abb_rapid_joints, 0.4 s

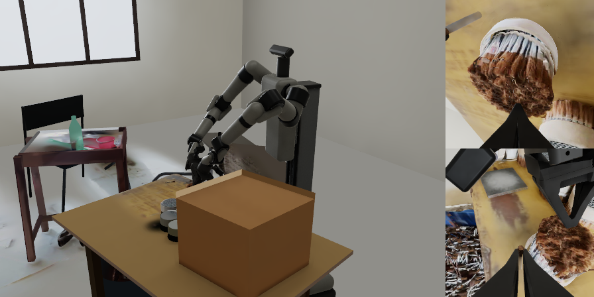R joints -33 29 -60 -76 22 -16 -48, 419 69 74, -10 90 -42, 99 14 6, 5. L joints 55 158 54 -113 -7 -9 -13, 474 136 66, 36 -30 -88, -21 90 -39, 0. Camera 895 1709 835, -31 -89 -34, -94 33 0
T_ROB_R: MoveAbsJ [-33.4,29.0,-60.3,-75.5,21.7,-15.5,-48.4], vmax, fine, tool0;
T_ROB_R: g_MoveTo 4.5;
T_ROB_L: MoveAbsJ [55.0,157.7,53.7,-112.9,-6.9,-8.9,-12.8], vmax, fine, tool0;
T_ROB_L: g_MoveTo 0.0;

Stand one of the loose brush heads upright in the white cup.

T_ROB_R: MoveAbsJ [-31.9,29.5,-60.3,-77.5,25.5,-13.0,-45.5], vmax, fine, tool0;
T_ROB_R: g_MoveTo 0.0;
T_ROB_L: MoveAbsJ [55.0,158.5,52.4,-113.6,-7.3,-7.4,-11.3], vmax, fine, tool0;
